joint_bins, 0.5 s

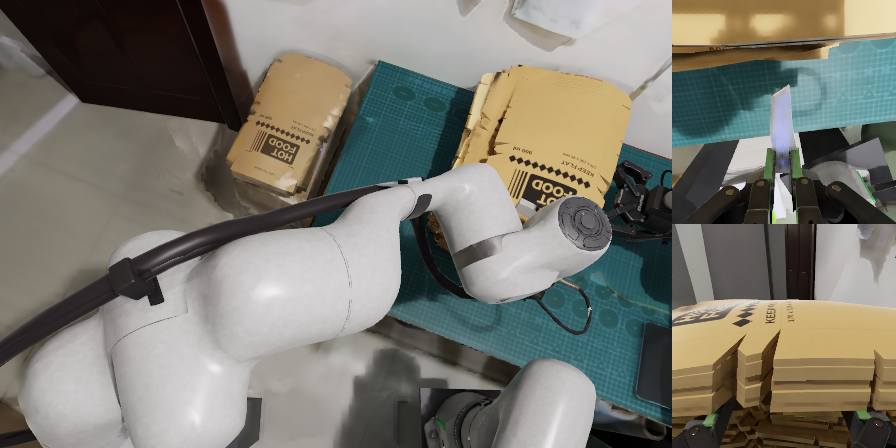R joints 66 -74 -111 -116 13 109 -114, 465 -508 185, 39 92 -4, 92 -39 0, 91. L joints -46 25 -24 -97 10 119 -46, 256 -303 201, -2 0 -100, -42 -91 1, 16. Camera 80 -15 1073, 31 0 -95, 3 -100 1

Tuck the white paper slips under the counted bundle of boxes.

128 126 128 129 127 127 129 255 127 129 128 130 129 127 127 0
